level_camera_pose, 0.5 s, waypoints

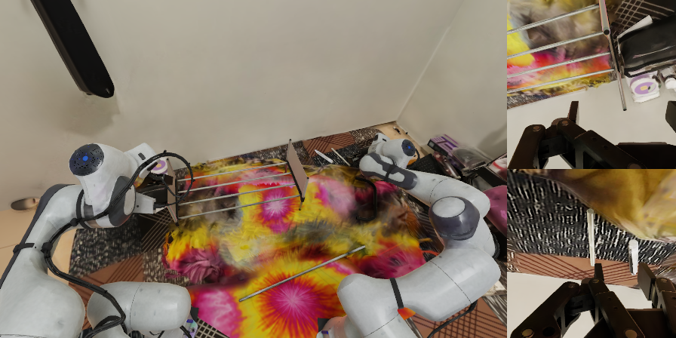R 510 959 864, -25 78 57, -89 5 -46, 40. L -322 674 495, 3 88 48, -100 -1 7, 88. Camera 1064, 0 77 63, 100 0 0
R627740466475578557411505454040 L419668374503588548400499507088

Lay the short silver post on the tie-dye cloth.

R627748482472577558413505451040
